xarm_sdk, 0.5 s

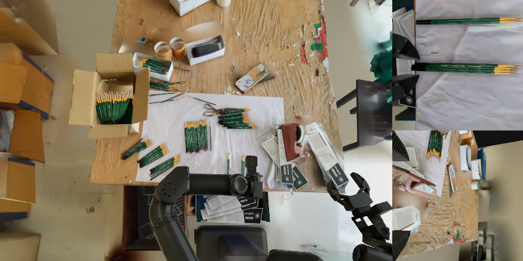R 369 -339 208, 93 25 -27, 26 -97 -1, 94. L 320 12 15, 0 0 -100, -8 -100 0, 23. Camera 267 240 1149, 29 0 -96, 0 -100 0
right.set_servo_cartesian([369.0, -339.3, 207.8, -177.6, -74.4, 12.7])
right.set_gripper_position(850)
left.set_servo_cartesian([319.9, 12.4, 14.9, 179.7, -0.1, -4.7])
left.set_gripper_position(211)

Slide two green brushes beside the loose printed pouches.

left.set_servo_cartesian([300.2, 11.8, 16.0, 179.7, -0.1, -4.9])
left.set_gripper_position(96)
